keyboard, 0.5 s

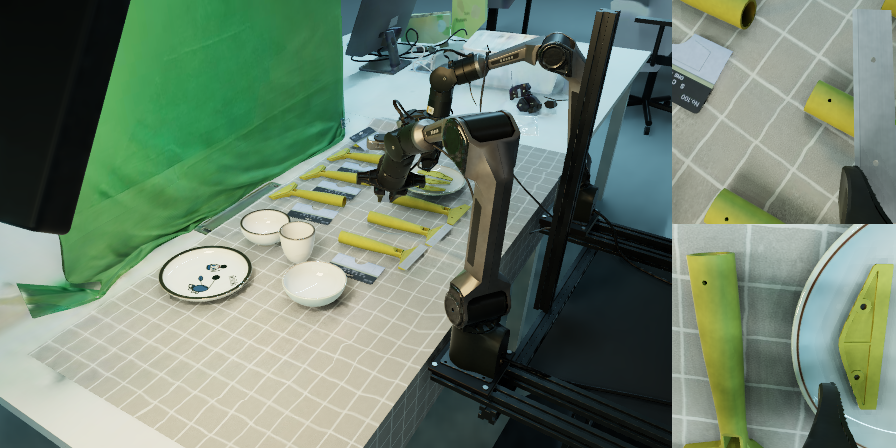R 238 660 1401, -8 100 -5, 44 8 89, 44. L 109 635 1179, -9 83 55, 100 8 4, 18. Camera 746, 0 52 86, 100 0 0

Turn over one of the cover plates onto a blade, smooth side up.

R> x1 L> d66 f9 w17 i1 e13 j2 x14
